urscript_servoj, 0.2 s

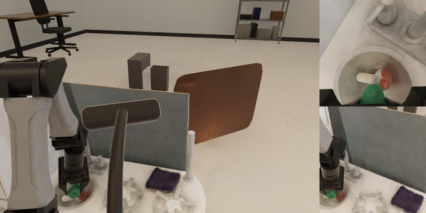R joints 20 116 44 0 -15 -13, 270 133 15, 19 34 -92, 59 -79 -17, 39. Camera -190 -291 616, 86 23 -45, 25 -97 0
servoj([0.3428, 2.0328, 0.7624, 0.0057, -0.2565, -0.2250])
rq_move(119)

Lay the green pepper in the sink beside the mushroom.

servoj([0.3442, 2.1197, 0.7192, 0.1334, -0.2743, -0.2164])
rq_move(145)
